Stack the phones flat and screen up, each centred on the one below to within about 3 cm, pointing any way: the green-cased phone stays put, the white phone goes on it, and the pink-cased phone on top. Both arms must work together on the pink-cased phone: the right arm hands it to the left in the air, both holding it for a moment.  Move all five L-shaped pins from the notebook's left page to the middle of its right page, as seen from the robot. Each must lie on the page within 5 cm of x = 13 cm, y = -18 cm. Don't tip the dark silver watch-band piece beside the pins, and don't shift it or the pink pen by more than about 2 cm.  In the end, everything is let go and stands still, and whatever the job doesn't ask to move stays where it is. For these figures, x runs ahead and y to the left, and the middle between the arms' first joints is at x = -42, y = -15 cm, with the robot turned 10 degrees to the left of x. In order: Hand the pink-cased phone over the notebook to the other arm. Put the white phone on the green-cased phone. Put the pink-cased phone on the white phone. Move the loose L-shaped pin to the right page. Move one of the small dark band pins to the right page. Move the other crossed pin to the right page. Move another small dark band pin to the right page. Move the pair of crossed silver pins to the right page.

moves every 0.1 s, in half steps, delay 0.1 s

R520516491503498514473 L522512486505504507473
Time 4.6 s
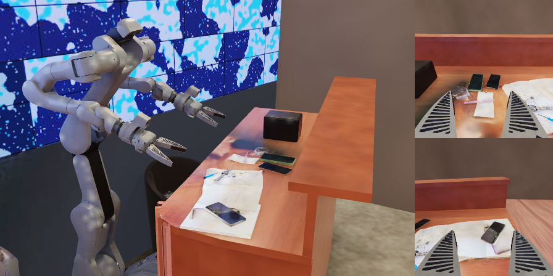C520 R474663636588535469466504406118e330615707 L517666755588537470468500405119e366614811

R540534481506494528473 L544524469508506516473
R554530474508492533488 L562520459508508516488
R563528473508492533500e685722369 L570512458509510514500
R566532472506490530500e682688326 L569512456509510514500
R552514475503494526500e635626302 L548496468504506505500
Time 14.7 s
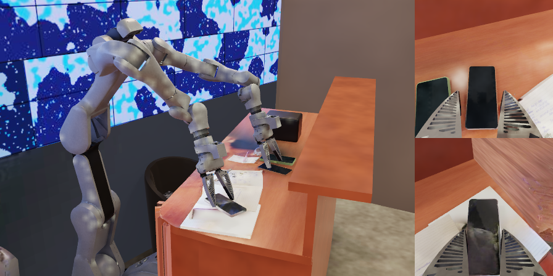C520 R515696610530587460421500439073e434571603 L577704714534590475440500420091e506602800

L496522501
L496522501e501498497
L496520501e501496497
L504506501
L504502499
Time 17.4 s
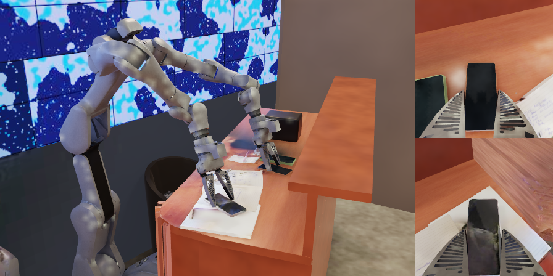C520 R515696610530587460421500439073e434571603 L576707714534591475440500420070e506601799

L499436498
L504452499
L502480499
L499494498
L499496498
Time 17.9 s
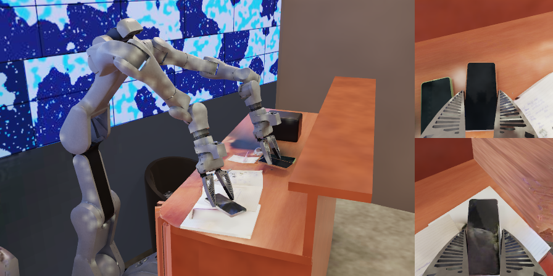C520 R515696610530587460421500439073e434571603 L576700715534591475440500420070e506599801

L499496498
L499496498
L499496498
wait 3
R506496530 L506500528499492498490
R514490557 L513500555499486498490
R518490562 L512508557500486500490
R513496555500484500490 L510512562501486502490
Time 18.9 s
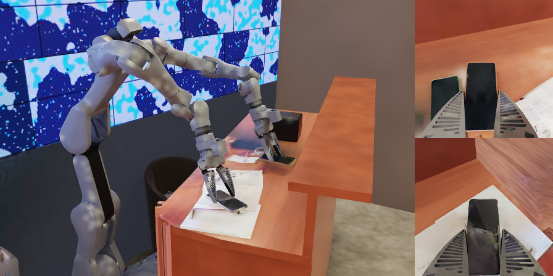C520 R516695616530587460420500440073e437571605 L578698720536590476444500417070e505598805

R515496558500472500490 L513510570501484502490
R514494546499474498490 L511512560502486499490
R512494534499474498490 L510512558500486500490
R512496534500468500490 L511512564498484501490
R511496526500474500490 L510510558501488502490
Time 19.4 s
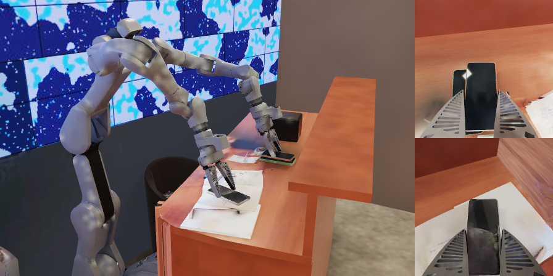C520 R518694626537587467434500425073e439568606 L582698734539590480454500411070e501597811

R511494526499472498490e498470505 L502526540501494502490
R512496534501466497490e495468504 L501540532501496502490
R517492541501460497490 L503538526
R516492539499460498490 L498530513
R514494538499460498490 L498520505
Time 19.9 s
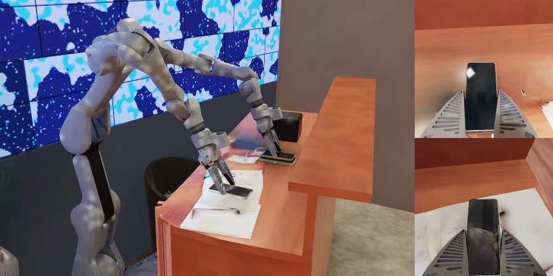C520 R520694634546587480458501409073e436562606 L584702742539590482458500409070e499597814

R514494538499460498490e480498490 L498518505
R513494536500460500490e476506487 L498514505500498500527
R511496536500462500490 L497514503500498500527
R516494537499460498490 L492482501500502500525
R512496534499460498490 L487452498500506500505
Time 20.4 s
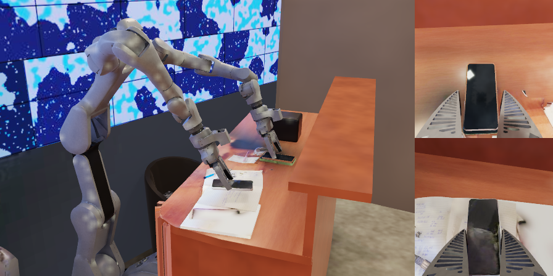C520 R522693644550586497492501400073e433561604 L583703742539590482459499409092e499597814

R512496534499462498490e488512491 L476452485500518500500
R512496534499462498490e487520488 L470466475499526496500
R509500537502462499490 L462480471499530496500
R509502535500462500490 L461486474497528497500
R511498536500460500490 L459490474497528499500
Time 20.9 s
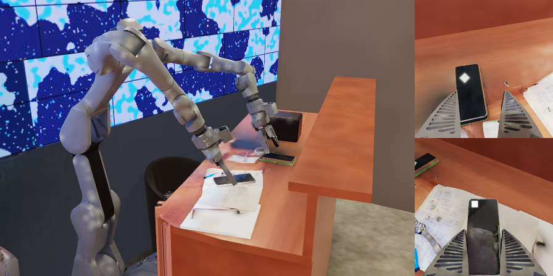C520 R524693652549586515526501403073e431561604 L576694736536589473443499418094e497593818

R511500536500460500490e508516499 L457490475499530498500
R510500535497460499490e508522497 L454490474499530498500
R506502534500462500490 L456488471497530499500
R507502536500462500490 L460486472497530499500
R512500538499462498490 L460486472497530497500
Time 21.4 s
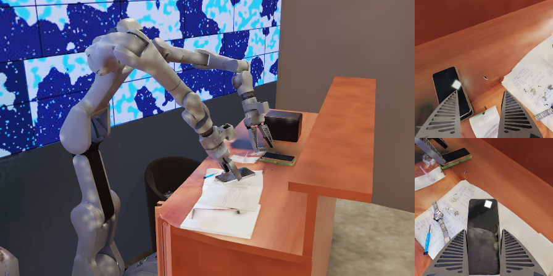C520 R526692660542586530558501418073e435563605 L565691728529588462423497436094e495591821

R513498542501460497490 L459486470497528497500
R511498543502460499490 L461484469497528497500
R513498542500460500490e531522514 L463482469497530497505
R511500543499460498490e533528516 L462482467497530497505
R507504538500462500490 L462482465497530497500
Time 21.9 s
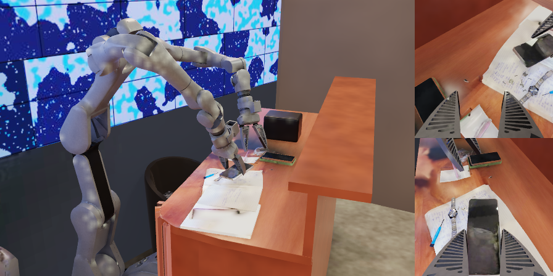C520 R529691669529585543582501443073e442565609 L554688721519587454409497458097e494588823

R508502540502460499490 L462482465496530495500
R512500545501460497490 L462482467494530496500
R509502543500460500490 L461482467495530498500
R509500548500460500490 L461482467497530497500
R511502547501460497490 L462482465497530497500e504510494
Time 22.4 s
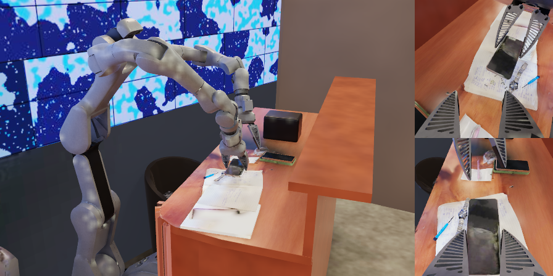C520 R531691677513585550596501473073e451571615 L544685714508585448402498483098e494587823

R509504554502472499490e532540531 L460484459495530498500e507514491
R511504560502484499490 L448498461496530499500
R503506537500492500490 L457516464497522499500
R498504513 L478524468497514499500
R500500506 L486526473500510500500
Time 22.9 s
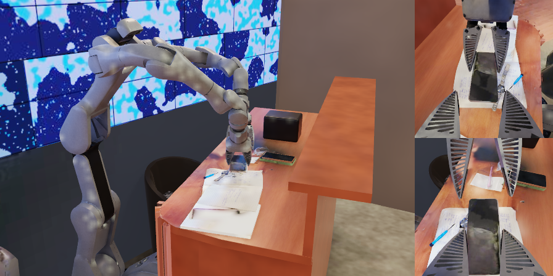C520 R533692687505585552600500490073e458577621 L536683706498583445400501505098e496589820

R500500506 L488522485
R500500506 L491518488
R499500504 L497520492
L499524492
L497522492
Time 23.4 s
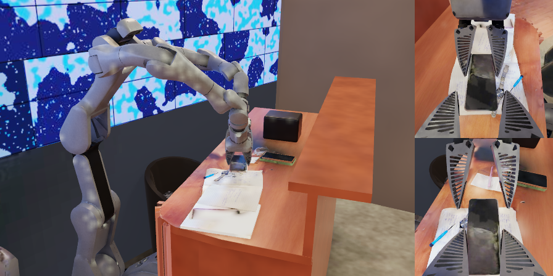C520 R533692687505585552600500491073e458577621 L534687702496583445400500508098e498591817

L498518494
L499518496
L498518494
L498518494
L497514497
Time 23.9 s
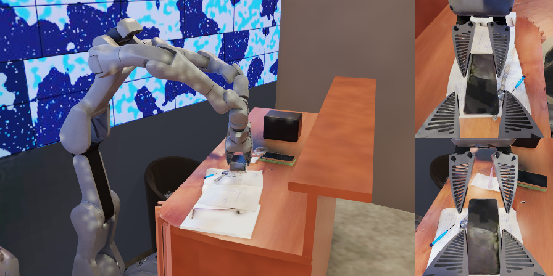C520 R533692687505585552600500491073e458577621 L534690701496583445400500508098e499593816

L497510499500500500460
L498508501500500500460
L498508501500500500460
L498508501500500500460
L498506501500500500460
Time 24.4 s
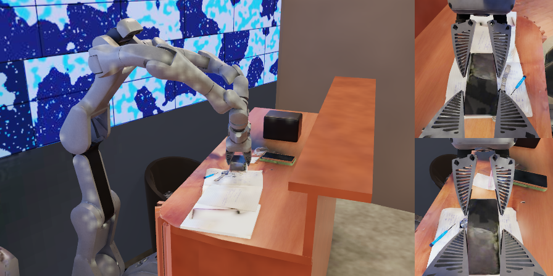C520 R533692687505585552600500491073e458577621 L534691700496583445400500508074e499593816

L498506501500500500460
L498504501
hold
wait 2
R501498502500500500523
R501498502500500500523
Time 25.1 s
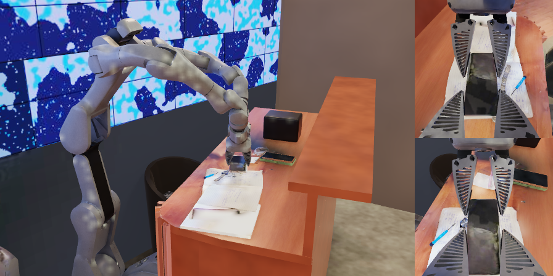C520 R533692687505585552600500491073e458577621 L534691700496583445400500508074e499594816

R501500502500500500521
hold
hold
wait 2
R500488494 L503500531
R500476487 L505500560
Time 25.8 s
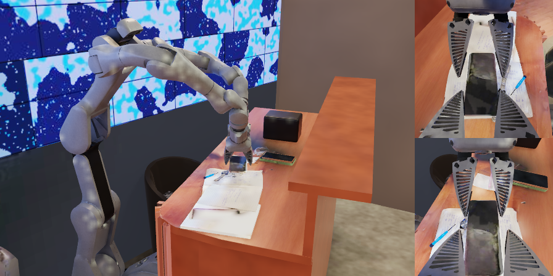C520 R533691688505585552600500491093e458577622 L534692701496583445400500508073e498594816

R500480489 L503500550
R498486488494504502500 L508500550500496500490
R491486488491504503500 L514500561498492501490
R494488489490504502500 L511500553498492501490
R493496488488504502500 L520502544498480501490
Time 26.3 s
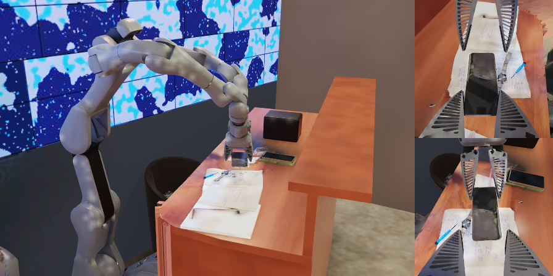C520 R533686686505587549599500490093e457572622 L537692715499583445400501504073e492590824

R490500489484504504500 L533502539497468499490
R490500489481506505500 L540508545500464500490e469500526
R490500489480506503500 L538510540499464503490e473504520
R490502489480504503500 L526522537499464504490
R488504490482504504500 L529518538499464503490
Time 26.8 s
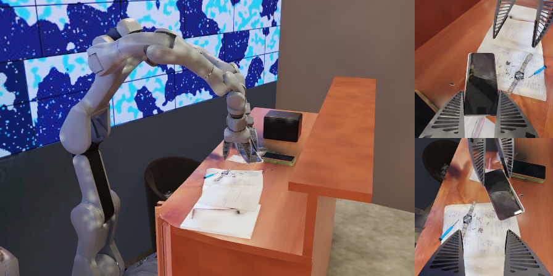C520 R531685685505593537599501485093e459564626 L547692724515582445403502477073e486588830

R490504491482506504500e511484524 L538508535498464501490
R491502493480506503500 L538510535498464501490
R490500497482504502460 L539508533500464500490
R490500497482504502460 L539508533500464500490
R492500496482504502460 L539506531498464501490e489516506
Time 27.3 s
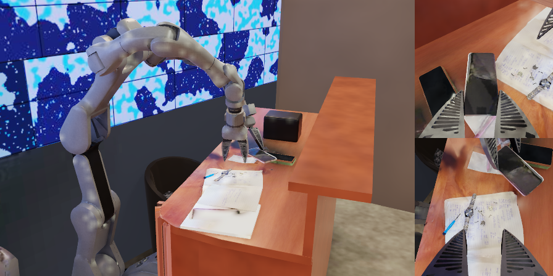C520 R529686683503598522598501480063e462560633 L556695732532582452415502447073e484588832

R490502495482504502472 L541506532497464499490e491522503
R492502495482506504480 L528526537499464503490
R492500496481506505500 L528522530497464503490
R493500498482504502500 L539504524496466499490
R493500498485502501500e512504528 L535504519496470499490
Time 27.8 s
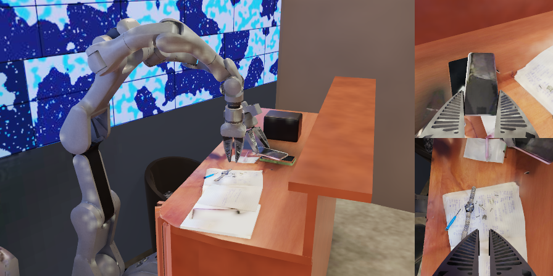C520 R527686682501600506597501475020e466557642 L567697741546581464436502423073e482592832

R496500495488502502500e509506520 L527502516498476501490e499530496
R498502494492502503500 L517500507498486501490e497526499
R497504497 L500516506497490503490
R497504499 L501514508499490503490
R497504499 L513502508498488501490
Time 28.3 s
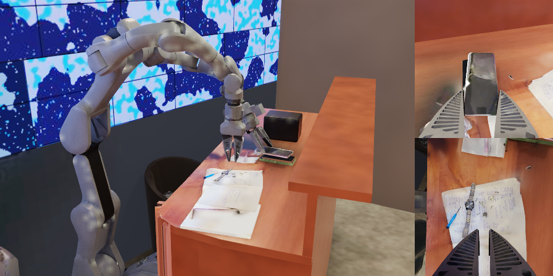C520 R526685682500600500597500474020e468558646 L572698744552580471449502414073e482596831

L511498502498490501490
L513498502498490501490e497524497
L513496502496490499490e495526498
L501512504497492503490
L499512504499492503490
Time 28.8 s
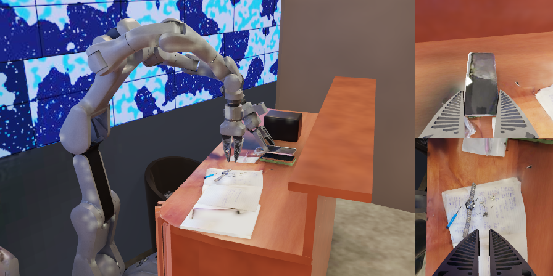C520 R526686682500600500597500474020e468558646 L575697746555580474456501410073e482600831

L504500501
hold
L501498496
L501498496
L501498496
hold
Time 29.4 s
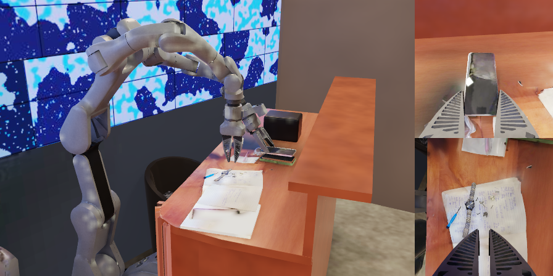C520 R526686682500600500597500474020e468558647 L575698746555580476458501409073e482601830

hold
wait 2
R506508506497514497488 L500510500499500503490
R512518515492528496488 L500522500498498505490
R509526518491534499493 L498522501
R509528518491534499500 L499516498
